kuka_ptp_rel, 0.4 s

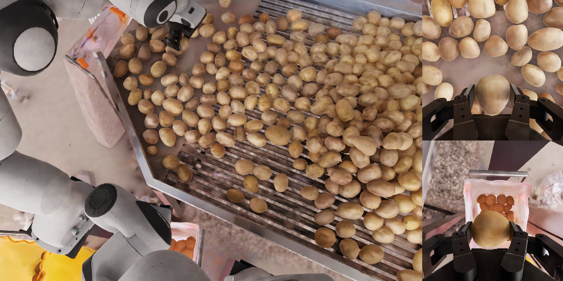R joints 37 -13 52 -161 18 139 97, 24 9 98, -5 -21 -98, -94 -31 11, 51. L joints 6 23 -14 -115 10 142 39, 622 228 134, 8 0 -100, -99 12 -8, 47. Camera 34 -153 995, 32 15 -93, 42 -91 0

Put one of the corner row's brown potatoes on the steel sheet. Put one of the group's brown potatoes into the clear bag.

R: PTP_REL {A1 0.50, A2 1.28, A3 0.57, A4 0.35, A5 -0.85, A6 0.43, A7 2.02}
R: GRIP(10.9)
L: PTP_REL {A1 -0.06, A2 -0.16, A3 -0.02, A4 -0.36, A5 0.20, A6 0.48, A7 -0.19}
L: GRIP(6.8)
